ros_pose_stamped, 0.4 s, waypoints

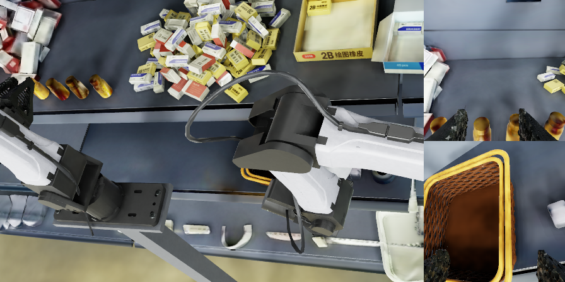R 194 31 -272, 76 17 -62, -20 -85 -48, 65. L 181 491 120, 99 -11 -13, -11 -99 1, 41. Camera -255 -194 699, 44 40 -81, 17 -92 -36
right_pose: {position: {x: 0.1942, y: 0.0312, z: -0.2721}, orientation: {x: -0.879, y: 0.198, z: -0.392, w: 0.187}}
right_gripper: {position: 0.0651}
left_pose: {position: {x: 0.1812, y: 0.4914, z: 0.1201}, orientation: {x: 0.750, y: -0.037, z: 0.660, w: 0.039}}
left_gripper: {position: 0.0406}

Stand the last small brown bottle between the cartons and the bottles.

finished: true
